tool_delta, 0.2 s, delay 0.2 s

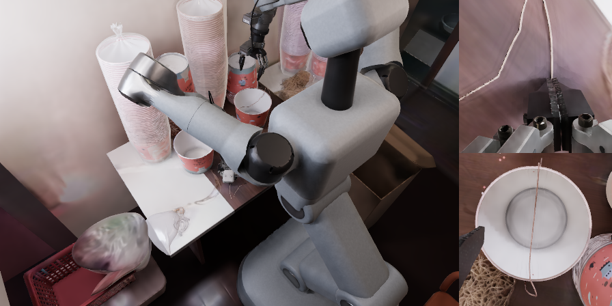R 73 815 1007, -17 97 -19, -73 1 68, 90. L -6 1077 663, 1 100 0, -100 1 1, 1. Camera 1088, -1 80 60, 100 1 0

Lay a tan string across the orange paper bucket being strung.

R500500500500500500501 L500505488499500500499
